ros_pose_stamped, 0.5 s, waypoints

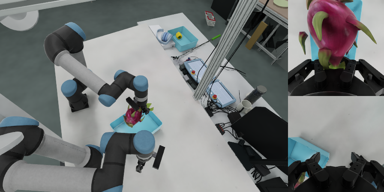R 334 -332 313, 0 1 -100, -67 -74 -1, 85. L 432 -25 231, 0 0 -100, -34 94 0, 28. Camera 272 -487 1132, 20 52 -83, 94 -35 0
right_pose: {position: {x: 0.3339, y: -0.3322, z: 0.3133}, orientation: {x: -0.933, y: 0.359, z: 0.001, w: 0.004}}
right_gripper: {position: 0.0849}
left_pose: {position: {x: 0.4317, y: -0.0253, z: 0.2313}, orientation: {x: 0.173, y: -0.985, z: 0.002, w: 0.000}}
left_gripper: {position: 0.0281}

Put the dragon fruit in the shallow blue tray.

right_pose: {position: {x: 0.3338, y: -0.3322, z: 0.3132}, orientation: {x: -0.933, y: 0.359, z: 0.001, w: 0.004}}
left_pose: {position: {x: 0.4186, y: -0.0428, z: 0.0831}, orientation: {x: 0.172, y: -0.985, z: 0.001, w: 0.000}}
left_gripper: {position: 0.0000}
